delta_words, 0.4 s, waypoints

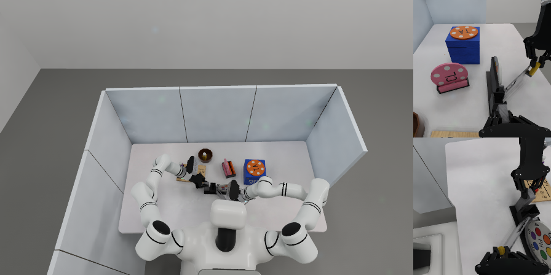R 93 1278 450, -44 89 8, 20 1 98, 14. L -28 1293 569, 66 75 -3, -4 0 -100, 16. Camera 1381, -1 82 57, 100 2 0

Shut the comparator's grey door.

R right 38 down 1 away 42 ccw 4 tipright 1 close 14 L left 3 near 2 tipaway 0 close 16
